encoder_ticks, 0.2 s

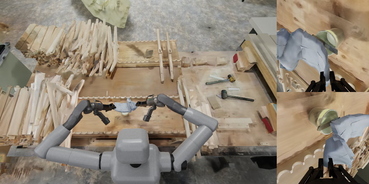R joints 101 48 -96 -106 -9 -25 39, 428 3 164, 23 66 -72, -9 75 66, 9. L joints -133 79 127 -116 -4 -32 -49, 402 186 165, 32 -56 -76, -24 73 -64, 9. Camera -88 -28 1207, 52 2 -85, 1 -100 -2
3193,2596,951,841,1944,1759,2488,9,535,2948,3488,728,2002,1684,1488,9

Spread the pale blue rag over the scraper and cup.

3196,2588,955,848,1944,1764,2486,0,532,2954,3486,736,2004,1675,1485,0
